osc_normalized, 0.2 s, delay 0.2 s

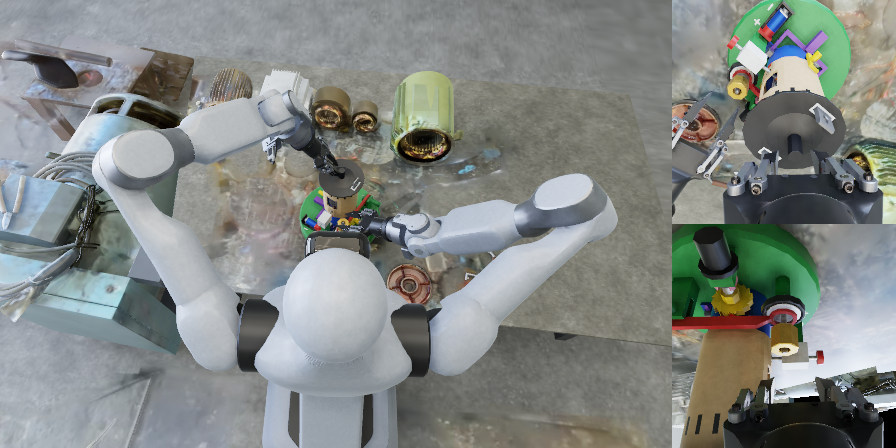R 410 -20 207, 43 69 -58, -84 54 1, 47. L 515 4 321, 10 -49 -87, 98 21 0, 37. Camera -170 2 1291, 46 0 -89, 2 -100 1

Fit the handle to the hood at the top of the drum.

[0.000, 0.000, 0.000, 0.000, 0.000, 0.000, -0.03, 0.005, 0.002, 0.003, 0.000, 0.000, 0.000, 0.15]
